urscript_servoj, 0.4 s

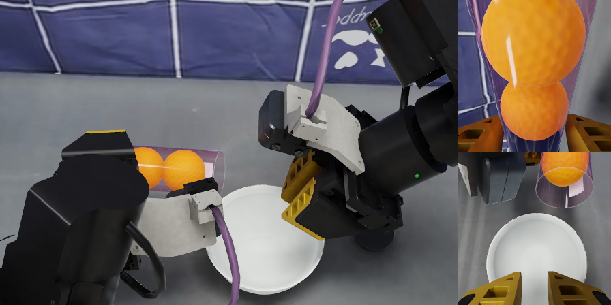R joints 32 102 71 -31 -36 -44, 296 -11 108, 0 69 -72, 100 -6 -5, 15. L joints -41 83 28 25 -33 67, 334 146 106, 91 -6 -42, -42 -7 -91, 41. Camera 7 49 583, 59 -1 -81, -1 -100 0
servoj([0.5584, 1.7783, 1.2322, -0.5486, -0.6291, -0.7743]) # right
rq_move(215) # right
servoj([-0.7075, 1.4460, 0.4911, 0.4357, -0.5742, 1.1773]) # left
rq_move(142) # left

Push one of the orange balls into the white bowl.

servoj([0.5663, 1.7715, 1.2549, -0.5230, -0.6166, -0.7512]) # right
servoj([-0.7140, 1.4457, 0.4910, 0.4421, -0.6163, 1.1649]) # left
rq_move(255) # left
